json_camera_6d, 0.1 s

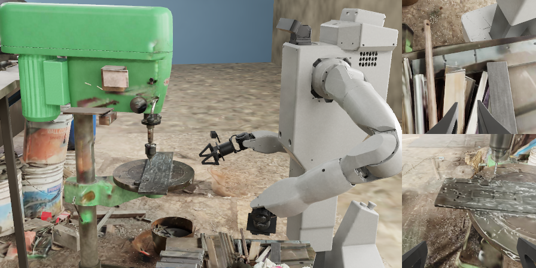R 9 114 2143, -92 39 -1, -13 -29 95, 89. L 225 363 1694, 12 54 83, 98 8 -19, 19. Camera 926, 0 -96 -28
{"right": {"position": [0.009, 0.114, 2.143], "rotation": [-0.361, -0.876, -0.318, -0.135, -0.289, 0.948], "gripper": 0.089}, "left": {"position": [0.225, 0.363, 1.694], "rotation": [0.169, -0.837, 0.520, 0.979, 0.079, -0.190], "gripper": 0.019}}

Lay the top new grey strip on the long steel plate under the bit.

{"right": {"position": [0.009, 0.114, 2.143], "rotation": [-0.361, -0.876, -0.318, -0.135, -0.289, 0.948], "gripper": 0.089}, "left": {"position": [0.237, 0.372, 1.692], "rotation": [0.164, -0.841, 0.515, 0.980, 0.081, -0.181], "gripper": 0.027}}
